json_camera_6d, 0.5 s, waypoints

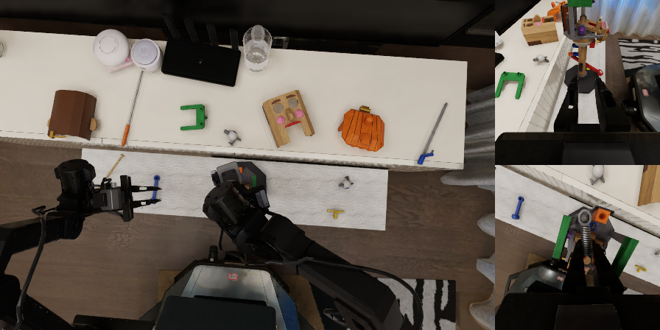R -23 54 698, -18 -39 90, 95 -31 6, 10. L -212 71 736, 96 -8 26, 9 99 -4, 22. Camera 870, -1 -5 -100
{"right": {"position": [-0.023, 0.054, 0.698], "rotation": [-0.259, -0.868, -0.423, 0.949, -0.311, 0.057], "gripper": 0.010}, "left": {"position": [-0.212, 0.071, 0.736], "rotation": [0.253, -0.062, -0.966, 0.092, 0.995, -0.040], "gripper": 0.022}}

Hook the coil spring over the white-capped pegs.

{"right": {"position": [-0.025, 0.054, 0.703], "rotation": [-0.263, -0.875, -0.405, 0.949, -0.311, 0.054], "gripper": 0.000}, "left": {"position": [-0.212, 0.071, 0.736], "rotation": [0.253, -0.061, -0.966, 0.092, 0.995, -0.039], "gripper": 0.021}}
